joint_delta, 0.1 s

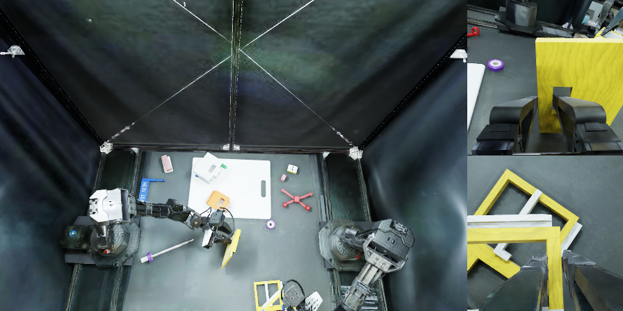R joints 57 3 24 -34 77 120, -199 -202 132, 43 37 -82, 66 -75 0, 9. L joints 15 17 40 52 -43 -44, 6 -11 84, -33 -86 -40, -94 23 27, 18. Camera -177 10 1254, 42 -2 -91, 2 -100 3

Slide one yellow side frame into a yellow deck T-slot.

R398545436454425401491 L561536506612355626482
